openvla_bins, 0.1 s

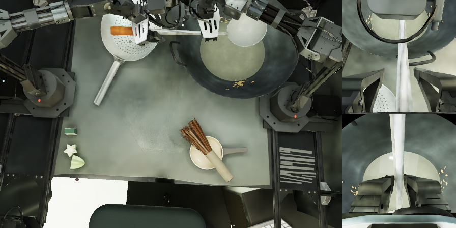R 123 -272 881, 3 24 97, -7 -97 25, 12. L -32 -271 858, 66 12 74, 9 97 -23, 46. Camera 1012, 1 -22 -98

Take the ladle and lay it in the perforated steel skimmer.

128 128 128 128 128 128 0 128 128 128 128 128 128 192
